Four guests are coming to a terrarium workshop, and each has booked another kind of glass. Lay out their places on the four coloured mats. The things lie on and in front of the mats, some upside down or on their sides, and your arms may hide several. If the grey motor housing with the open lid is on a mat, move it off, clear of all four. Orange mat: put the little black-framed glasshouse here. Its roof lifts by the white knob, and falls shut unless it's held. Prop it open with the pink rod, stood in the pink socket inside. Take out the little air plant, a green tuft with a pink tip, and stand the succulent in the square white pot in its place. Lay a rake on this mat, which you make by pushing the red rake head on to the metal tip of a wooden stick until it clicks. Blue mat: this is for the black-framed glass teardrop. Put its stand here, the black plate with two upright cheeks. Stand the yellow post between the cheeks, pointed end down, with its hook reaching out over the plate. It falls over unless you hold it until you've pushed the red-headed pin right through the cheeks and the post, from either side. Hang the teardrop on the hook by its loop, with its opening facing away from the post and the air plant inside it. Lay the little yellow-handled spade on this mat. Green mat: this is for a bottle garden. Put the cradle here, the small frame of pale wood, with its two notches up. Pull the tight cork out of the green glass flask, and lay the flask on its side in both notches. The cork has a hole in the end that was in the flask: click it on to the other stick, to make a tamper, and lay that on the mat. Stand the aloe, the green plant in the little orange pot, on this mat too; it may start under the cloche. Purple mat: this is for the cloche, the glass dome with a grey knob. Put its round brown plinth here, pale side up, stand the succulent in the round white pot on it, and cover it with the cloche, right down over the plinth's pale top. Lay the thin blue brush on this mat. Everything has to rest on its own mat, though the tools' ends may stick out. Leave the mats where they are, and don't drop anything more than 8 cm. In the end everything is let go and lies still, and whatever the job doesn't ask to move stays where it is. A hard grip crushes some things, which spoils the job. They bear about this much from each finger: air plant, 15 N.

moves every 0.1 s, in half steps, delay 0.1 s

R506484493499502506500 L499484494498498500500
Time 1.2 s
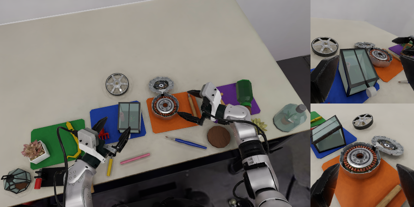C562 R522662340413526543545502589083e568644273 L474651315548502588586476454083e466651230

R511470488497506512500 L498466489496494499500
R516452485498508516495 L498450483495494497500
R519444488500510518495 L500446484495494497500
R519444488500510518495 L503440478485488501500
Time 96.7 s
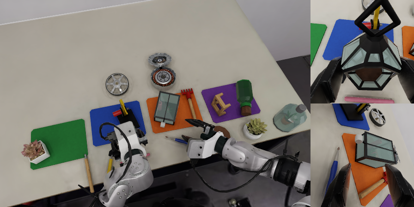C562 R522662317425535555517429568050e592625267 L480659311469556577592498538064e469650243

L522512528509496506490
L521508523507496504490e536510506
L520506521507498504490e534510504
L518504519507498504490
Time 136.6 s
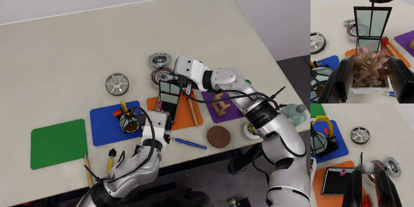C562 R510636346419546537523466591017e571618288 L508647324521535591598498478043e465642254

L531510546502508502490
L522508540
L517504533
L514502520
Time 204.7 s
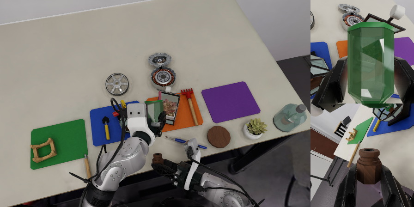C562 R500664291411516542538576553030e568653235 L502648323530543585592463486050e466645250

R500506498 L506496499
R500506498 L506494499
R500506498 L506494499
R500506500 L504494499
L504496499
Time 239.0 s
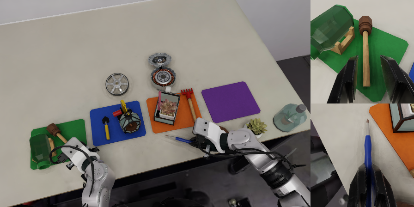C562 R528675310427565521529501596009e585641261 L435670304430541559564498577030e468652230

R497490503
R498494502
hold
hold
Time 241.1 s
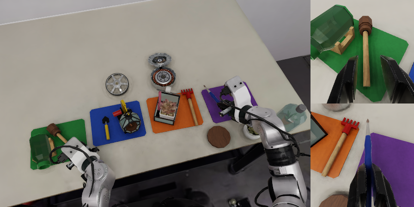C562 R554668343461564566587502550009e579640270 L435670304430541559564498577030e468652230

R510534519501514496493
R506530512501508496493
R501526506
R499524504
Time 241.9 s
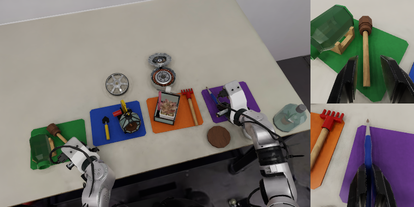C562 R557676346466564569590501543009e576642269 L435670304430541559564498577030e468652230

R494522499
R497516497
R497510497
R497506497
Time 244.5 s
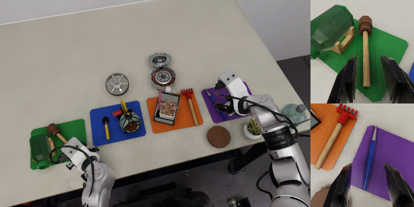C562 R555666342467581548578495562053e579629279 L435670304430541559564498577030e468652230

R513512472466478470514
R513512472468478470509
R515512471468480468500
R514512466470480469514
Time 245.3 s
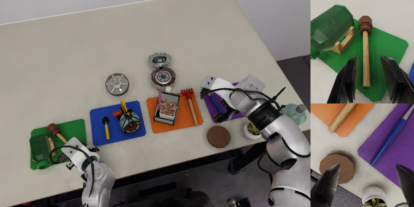C562 R555667331491599509555497584082e573616288 L435670304430541559564498577030e468652230

R496506448480482469500
R496504456485488476500
R497502467490494481500
R496500472493496486500
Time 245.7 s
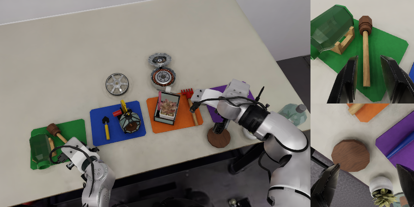C562 R554668323506600498545499589083e570615289 L435670304430541559564498577030e468652230

R495498476494496488500
R496498483496496491500
R497498485498498491500
R497498487498498491500e490484506
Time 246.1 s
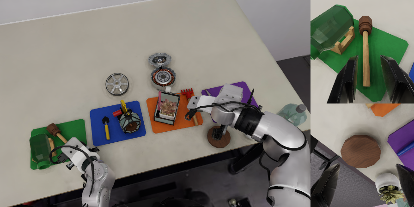C562 R553669318512599495542500591083e569614290 L435670304430541559564498577030e468652230

R496498489498498491500e490484506
R495502485495498493500
R498504489
hold
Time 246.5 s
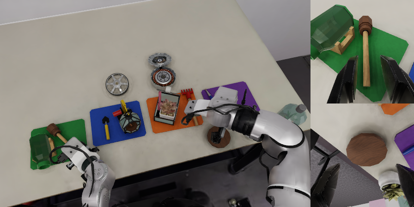C562 R552669316517598493540500592083e568612290 L435670304430541559564498577030e468652230

R500496502
R499496504
R499496504
R501498504
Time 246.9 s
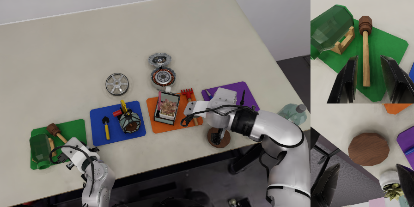C562 R552669316517598493540499592083e568612291 L435670304430541559564498577030e468652230

hold
hold
hold
hold
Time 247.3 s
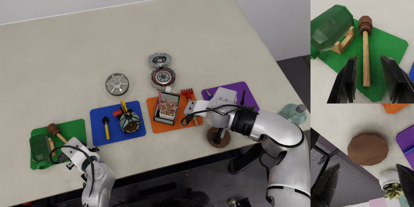C562 R552669316517598494541499591083e568613290 L435670304430541559564498577030e468652230

R504520501500502502500
R508542500
R511550498
R510544500
R508536502
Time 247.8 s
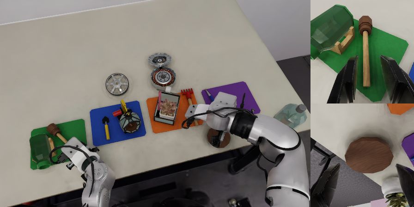C562 R554676315516598493542500591083e568617289 L435670304430541559564498577030e468652230

R506536499
R504522501
R504512501
R502504500500500498460
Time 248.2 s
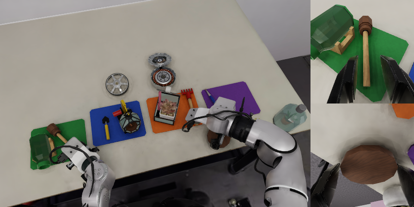C562 R555680315516599493542499591083e568620289 L435670304430541559564498577030e468652230

R502504498500500498460
R502502498500500498460
R502502498500500500460
R502502498500500500460
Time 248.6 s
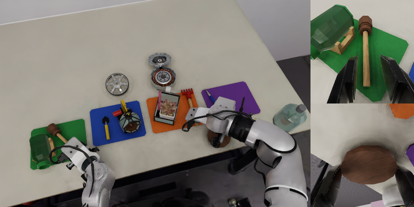C562 R555680315516599493543499590074e568620289 L435670304430541559564498577030e468652230

R502496498
R502490498
R501470496
R500454498
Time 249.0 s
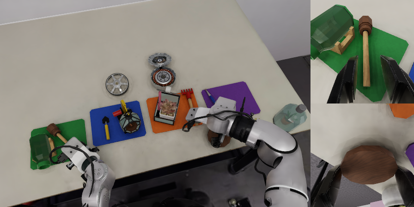C562 R555677316516599495542498591074e569619289 L435670304430541559564498577030e468652230

R500464498
R499484494
R499498494
R500496498
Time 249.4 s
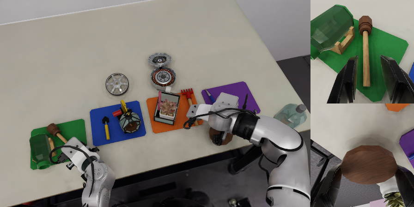C562 R555674316516599494542498591074e569616289 L435670304430541559564498577030e468652230

R500496498
hold
hold
hold
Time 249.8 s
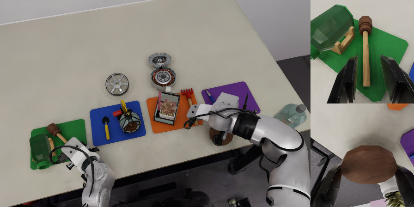C562 R555674315516599494542499591074e570616289 L435670304430541559564498577030e468652230

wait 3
R488492497501496515490 L520494501504510491510
R475482492503492530490 L541488499509522479510
R463474492507488541490 L557480501513532472516
R455472492510486545490 L561474504514534473511
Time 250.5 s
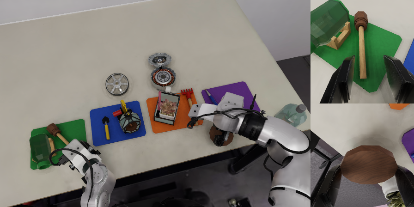C562 R552671314501600495539504592074e575616286 L442669303443546568572488569046e467651226

R452470493510486547490 L563474504514534473511
R454466494510486547490 L563476502515534471506
R454464496510486547490 L564476500515536471500
R454464494512486548490 L564476500517536471500
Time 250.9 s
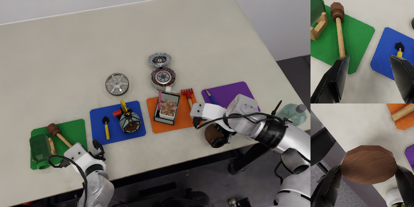C562 R547668312479598498532508594074e582618282 L451667303463548580579472554054e466650221

R454464494512486548490 L562474500517534471500
R456460494512488548490 L562474500515534471500
R456458496512488548490 L562476498515534471500
R458460496512488548490 L562478498515534471500
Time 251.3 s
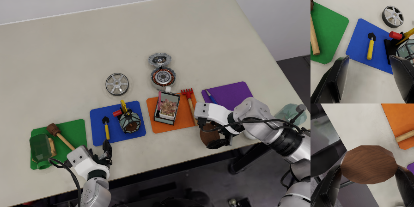C562 R539662310451587500522512597074e587621276 L463663302491544589582452532054e465649217

R458460495512488546490 L563478496515534471506
R460458495512488546490 L563476496515534471506
R463458493512488546490 L563476496513534470523
R463458493512488548490 L561476495513534470521
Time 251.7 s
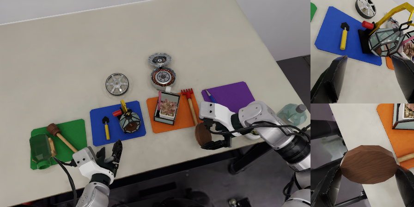C562 R534658308433575501514511598074e589625272 L472659302513537592577438513068e464648215

R463460492510488547490 L559480493513534470512
R463458493510488547490 L559480493513534470500
R465460492510488547490 L559482493513534470500
R467460490510488547490 L561482493513534470500
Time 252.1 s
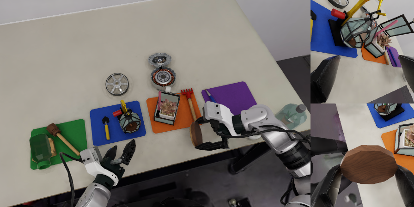C562 R527652307416554498504509600074e589630269 L482655301537525590566426493080e463647215

R468462489510490547490 L561482493513534470500
R470462489510490547490 L561482492511534470500
R470462489508490547490 L561482492511534470500
R472462489508490545490 L561480492511534470500
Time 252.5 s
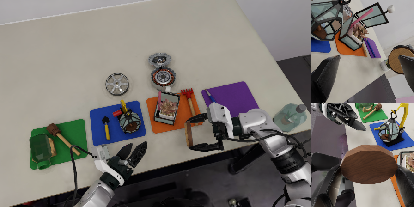C562 R520645305404527494494503600074e586636267 L494652300559508580548416473080e463648219

R483474492505492530490 L561480492511534470500
R495488495503496515490 L560482489511536470500
R500496498 L539490492507524479500
R498496498 L534494493506520483500
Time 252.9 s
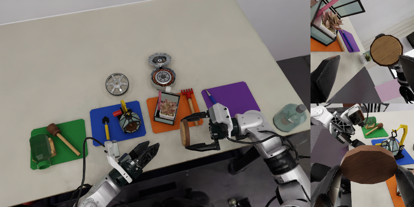C562 R519643304402520492492501600074e584638266 L502649299572494569530413461080e463649223

R498496498 L534490493506520483500
R499496496 L536488494506522483500
R501496496 L524494495503514488500
L519496496502512490500
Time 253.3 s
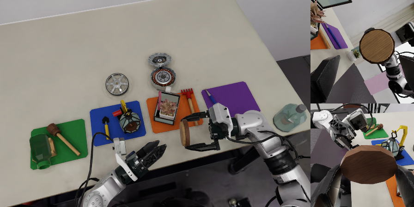C562 R519643304402518492492501600074e584638266 L507647299578484560517412455080e464650227

L517494496504510491500
L519494496504512491500
L517494496504510491500
L517494498504510491500
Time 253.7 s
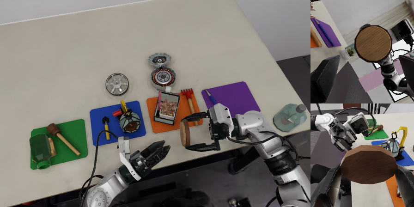C562 R519643304402518492492501600074e584638266 L510646298581480556511413452080e465650229

L517494498504510491500
L515494499502508492500
L508496500501506494500
L504496499
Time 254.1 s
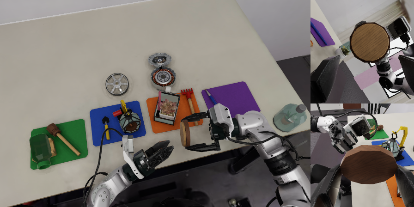C562 R519643304402518492492501600074e584638266 L512646298582476552505413451080e466651231

hold
hold
hold
L514492509501500496500
L527488516501500494500
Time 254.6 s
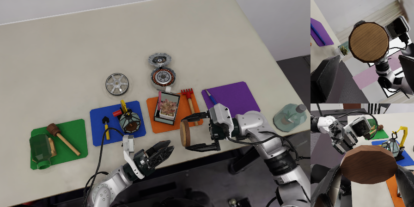C562 R519643304402518492492501600074e584638266 L513645298582474551504413450080e466651232

L521492515
L519496515
L519496515
L516496512
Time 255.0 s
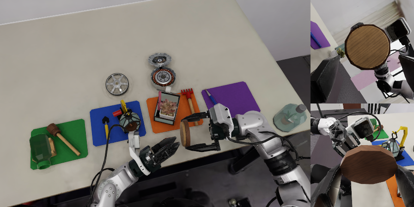C562 R519643304402518492492501600074e584638266 L517643301582472551502414450080e469652234

L514498511
L514498511
L516496512
L511498507
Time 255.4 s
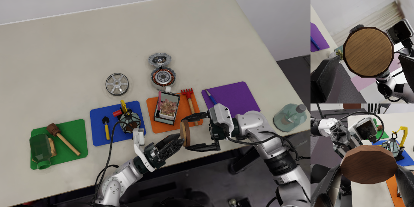C562 R519643304402518492492501600074e584638266 L520643302582472551502413450080e470652236

L509498506
L510496509500500498500
L514494511
L510496509
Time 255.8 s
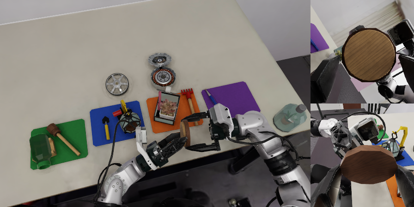C562 R519643304402518492492501600074e584638266 L521642304582472551501414450080e471652237

L505498503
hold
L502500500500500502460
L502498500500500500460
